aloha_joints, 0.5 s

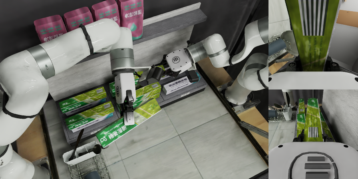R joints -46 -27 17 20 127 35 44, 184 -139 228, 10 92 -39, 99 -11 0, 35. L joints 31 11 -12 90 -50 115 17, -62 117 412, -85 27 -45, -48 -8 87, 39. Camera -322 210 1070, 47 -21 -86, -40 -92 1
[0.539, 0.199, -0.216, 1.564, -0.864, 2.012, 0.294, 0.44, -0.802, -0.471, 0.292, 0.349, 2.214, 0.613, 0.774, 0.39]

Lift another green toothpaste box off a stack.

[0.478, 0.178, -0.229, 1.697, -0.652, 2.063, 0.173, 0.29, -0.783, -0.528, 0.294, 0.310, 2.218, 0.603, 0.795, 0.30]
